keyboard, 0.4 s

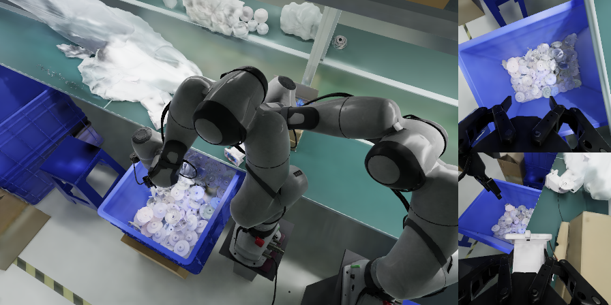R 34 960 678, -45 89 6, 13 0 99, 64. L -284 1078 508, 0 100 2, 72 -1 70, 88. Camera 1528, 0 86 51, 100 0 0

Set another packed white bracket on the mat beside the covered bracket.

R> a32 f9 w14 q2 l1 x40 L> a7 f54 s19
